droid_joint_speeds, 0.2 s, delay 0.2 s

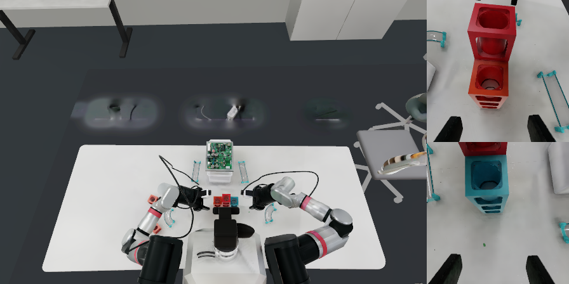R joints -44 -72 42 -113 97 -55 48, 309 -169 133, 5 47 -88, 99 -10 0, 66. L joints -30 37 -14 -102 -100 -74 -28, 305 80 136, -2 -74 -67, -100 -3 6, 66. Camera -89 17 1425, 51 2 -86, 0 -100 -2

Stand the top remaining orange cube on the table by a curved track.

[0.00, 0.00, 0.00, 0.00, 0.00, 0.00, 0.00, 0.23, -0.07, 0.02, -0.06, -0.02, -0.02, 0.01, -0.04, 0.22]
